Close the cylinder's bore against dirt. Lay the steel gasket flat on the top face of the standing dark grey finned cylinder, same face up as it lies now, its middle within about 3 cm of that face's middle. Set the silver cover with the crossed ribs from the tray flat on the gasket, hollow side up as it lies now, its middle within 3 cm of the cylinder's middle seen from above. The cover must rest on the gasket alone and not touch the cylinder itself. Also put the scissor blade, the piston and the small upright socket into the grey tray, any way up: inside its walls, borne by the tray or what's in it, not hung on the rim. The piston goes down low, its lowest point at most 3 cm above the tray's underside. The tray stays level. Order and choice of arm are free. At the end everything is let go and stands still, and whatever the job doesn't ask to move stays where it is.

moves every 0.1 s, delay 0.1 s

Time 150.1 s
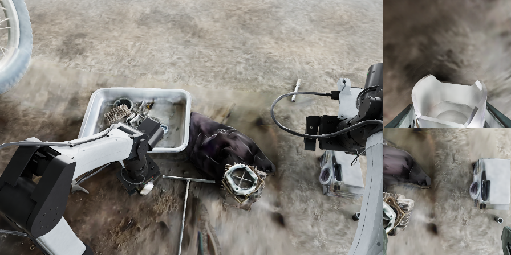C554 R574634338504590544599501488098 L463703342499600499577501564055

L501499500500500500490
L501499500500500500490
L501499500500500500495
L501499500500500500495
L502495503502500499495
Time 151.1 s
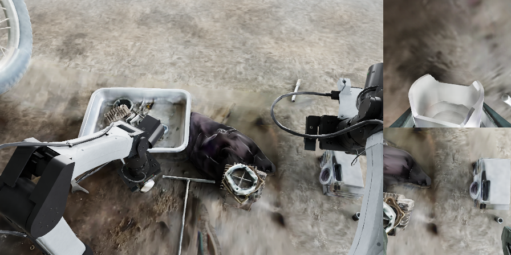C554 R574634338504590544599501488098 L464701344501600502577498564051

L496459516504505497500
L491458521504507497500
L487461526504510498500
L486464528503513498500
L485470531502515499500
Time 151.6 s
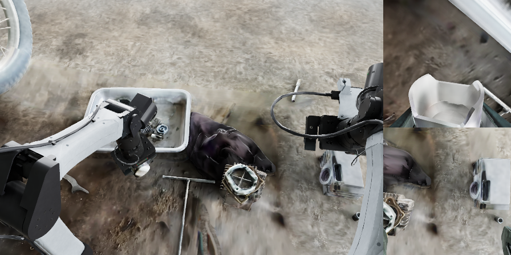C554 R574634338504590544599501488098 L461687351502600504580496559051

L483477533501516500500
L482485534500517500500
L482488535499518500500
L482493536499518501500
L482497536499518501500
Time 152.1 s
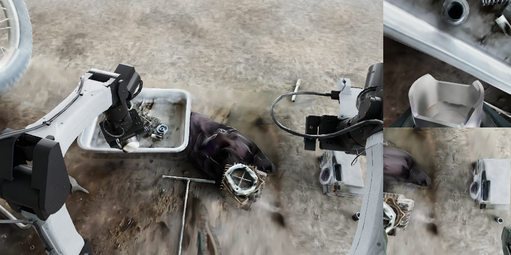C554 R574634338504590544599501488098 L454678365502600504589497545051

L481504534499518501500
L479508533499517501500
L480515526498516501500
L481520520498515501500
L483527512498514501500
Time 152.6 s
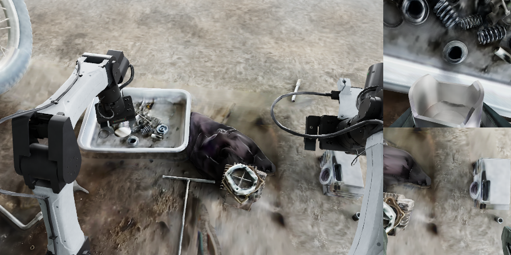C554 R574634338504590544599501488098 L446681379501600501596499527051

L484529509499512501500
L487524503499509501500
L489527495496507501500
L490527494496505501500
L491527494496504501500
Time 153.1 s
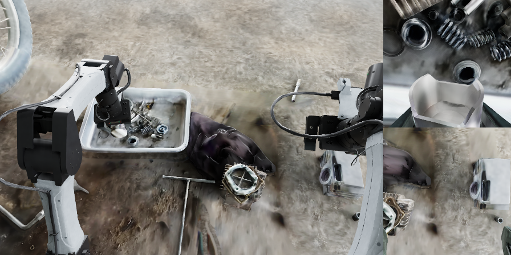C554 R574634338504590544599501488098 L443689383501600503599499515051

L491522493496503501500
L492519493497501501500
L493517494497500501500
L493517494497500501500
L493518494497500501500
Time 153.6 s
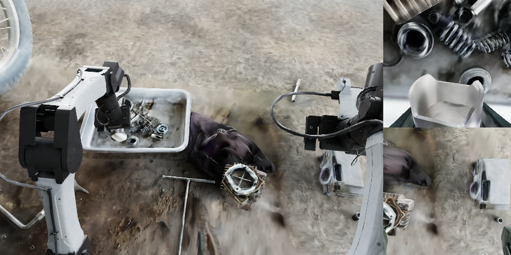C554 R574634338504590544599501488098 L441695384501600502599499512051

L493515493497500501500
L493515493497499501500
L493515494497499501500
L493514494497499501500
L494513493497499501500
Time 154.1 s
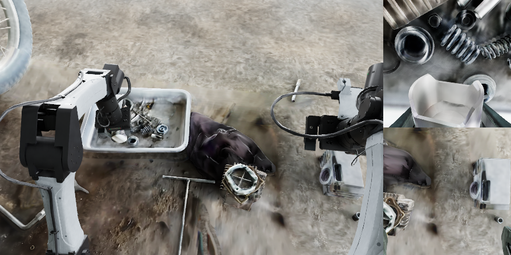C554 R574634338504590544599501488098 L441697384501600502599499512051

L494510493497500501500
L494509493497500501500
L494509493497500501500
L494509493497499501500
L495507494
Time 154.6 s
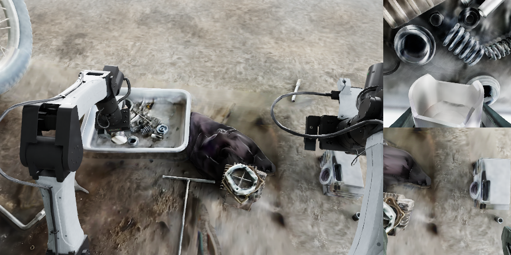C554 R574634338504590544599501488098 L440699383501600501599499512051

L497504497
L499502499
hold
hold
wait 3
L500500500500500500514
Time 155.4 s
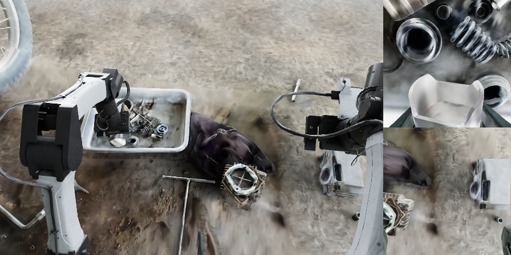C554 R574634338504590544599501488098 L440700382500600499599500512051

L500500500500500500514
L500500500500500500508
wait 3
L500496502501500500500
L501493503502500500500
L501483503
L501474503
L500464504504498500500
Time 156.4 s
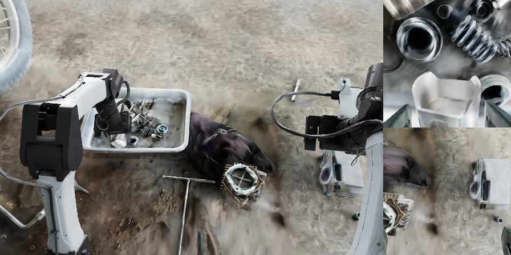C554 R574634338504590544599501488098 L439700381500600498599501512064

L499457508506496499500
L492456502508492500500
L486454498510488500500
L478458488511483501500
L473466477508479501500
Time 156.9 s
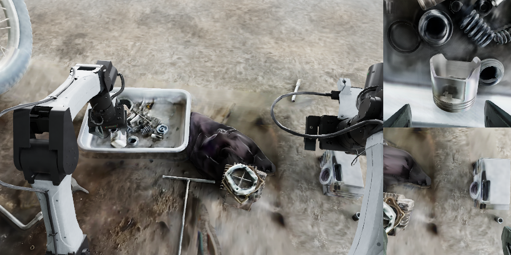C554 R574634338504590544599501488098 L437690380499600500598501518064

L470478471506476501500
L470483473507474502500
L470488473508473503500
L471490473508473503500
L470494473507472503500
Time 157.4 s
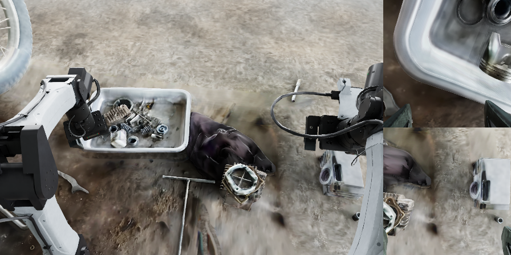C554 R574634338504590544599501488098 L424686368496600505589501546064

L470498473507472504500
L470502474506473504500
L471504475506474504500
L479501484505481503500
L483501487504484503500
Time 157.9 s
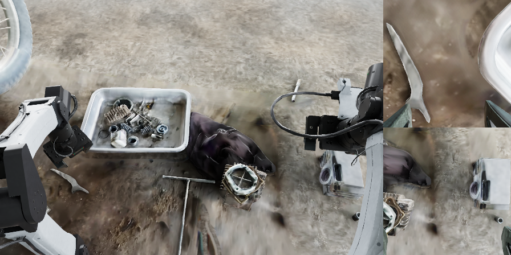C554 R574634338504590544599501488098 L413690357489599508569502572064

L485502490505487503500
L485503489504487503500
L487501490504489503500
L490501494504491503500
L492500496504493502500
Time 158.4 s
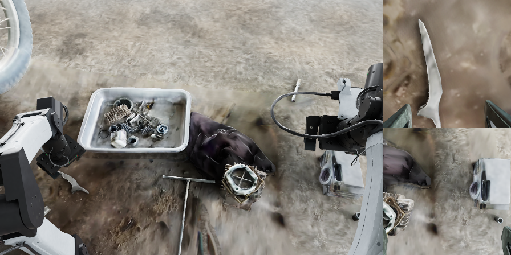C554 R574634338504590544599501488098 L407695353485599508558502582064

L494499497503494502500
L494499498503494502500
L494500499503494502500
L494501498503494502500
L495500498502495502500
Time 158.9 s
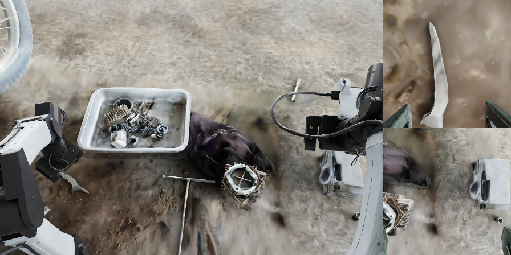C554 R574634338504590544599501488098 L405697352484598508553502585064

L497498498502496501500
L498496500502497501500
L498495500502497501500
L498495500502498501500
L498495500
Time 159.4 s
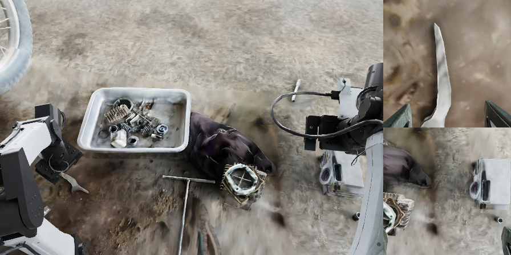C554 R574634338504590544599501488098 L405698351483598508551502586064

L499495500
L499495501
L499496501
hold
hold
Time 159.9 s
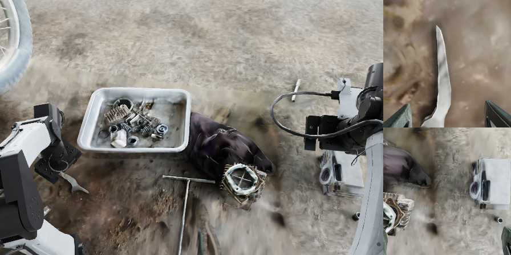C554 R574634338504590544599501488098 L404697351482598509550501587064

hold
L497508500500499500495
L495514500500499500495
L496515499499499500490
L498517497497500499490
L499519498497500499490
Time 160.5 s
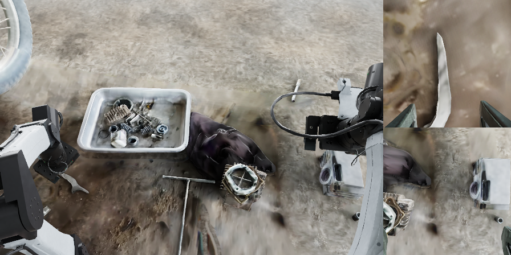C554 R574634338504590544599501488098 L403699352481597512548499588053

L499520497496500499495
L501517497496500499500
L501515497497500499500
L500515498497500499500
L500515497497500499500
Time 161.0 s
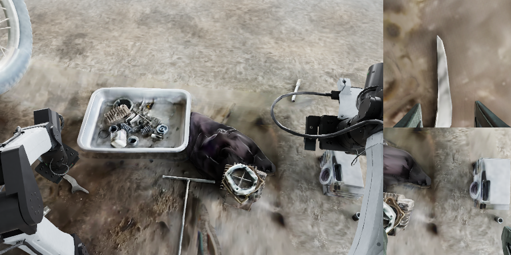C554 R574634338504590544599501488098 L402702352481597512548499588046

L500515497496500499500
L501514497497501499500
L501514497497501499500
L501512497497501499500
L501511497496501499500
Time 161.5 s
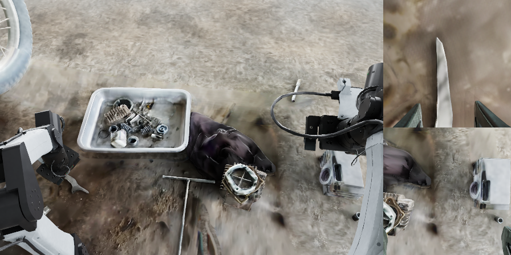C554 R574634338504590544599501488098 L402705353481597512547499588046

L501509497497501499500
L501509497497501499500
L501508497497501499500
L501508497497501499500
L501507498
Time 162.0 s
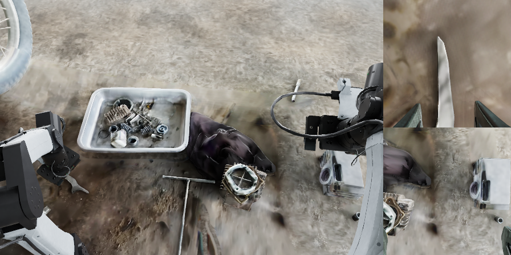C554 R574634338504590544599501488098 L402706352481598511547500588046

L501504499
L501502499
hold
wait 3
L500500501500501500494
L500500501500500500494
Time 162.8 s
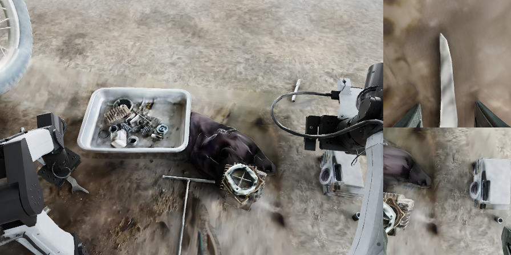C554 R574634338504590544599501488098 L402707352481598509547501588045

L500500501500500500488
L500500501500500500488
L500499501500500500488
L500499500500500500488
L500499500500500500488
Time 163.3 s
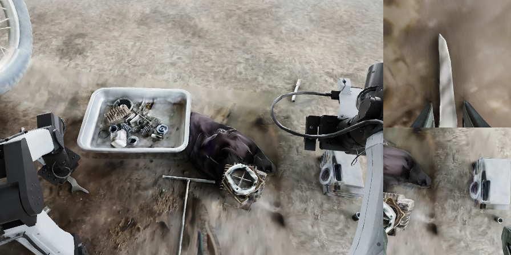C554 R574634338504590544599501488098 L402707352482598509548501588024

L500499500500500500489
L500499500500500500491
L500499500500500500491
L500500500500500500494
L500499500500500500504
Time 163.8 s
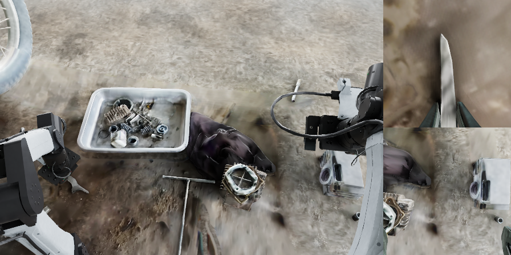C554 R574634338504590544599501488098 L402707352482598509548501588017

L499496503501500500500
L499492506503500501500
L497487510506500501500
L496481514508500502500
L499471515507501502500
L502462516507501502500
L510456521507504502500
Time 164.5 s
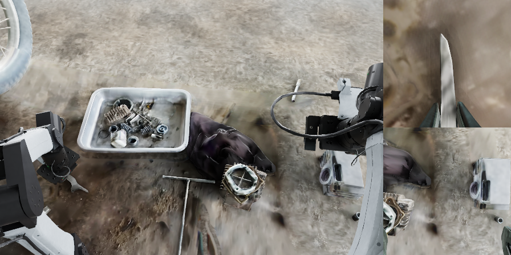C554 R574634338504590544599501488098 L402705352481598509548501588017

L517455525507505502500
L525458528507507502500
L528462529507507502500
L530466529506506502500
L531469529506506502500
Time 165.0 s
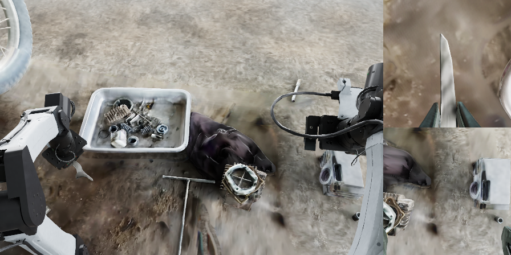C554 R574634338504590544599501488098 L411692358482598512558500582017

L532474530505506502500
L533481528503507501500
L533484529502508501500
L533485530503508501500
L534486531503509501500
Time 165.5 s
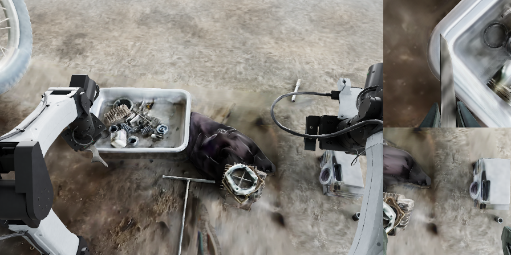C554 R574634338504590544599501488098 L425685368483597515568500573017

L534487531503509502500
L535489531503509502500
L535490531503510501500
L535491531503510501500
L535492531503511501500
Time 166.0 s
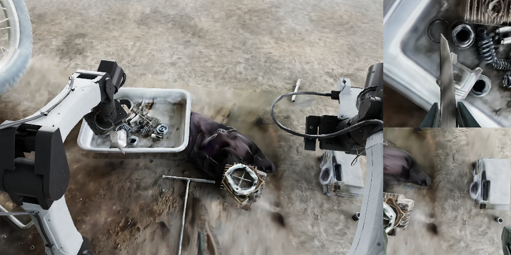C554 R574634338504590544599501488098 L438683380485597518578500562017

L537494530503512501500
L537495529503513501500
L538497528503513501500
L538498527502513501500
L539500525502512501500
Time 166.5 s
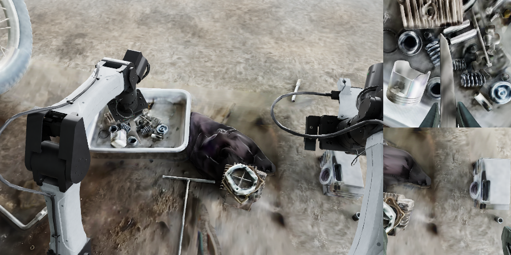C554 R574634338504590544599501488098 L453683390487597521587501550017

L540502524503512501500
L541504521503512501500
L542506519503512501500
L541509517503511501500
L540512516503510501500
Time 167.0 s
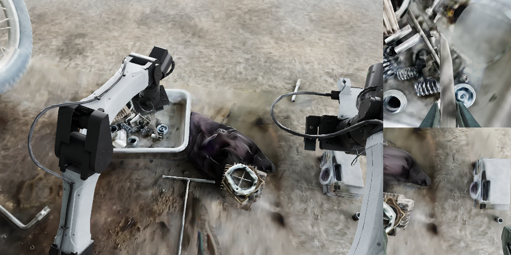C554 R574634338504590544599501488098 L468687399490597524593501536017

L536516514502509501500
L532517512502508501500
L522512509502506500500
L516511508503504500500
L512509510504504499500
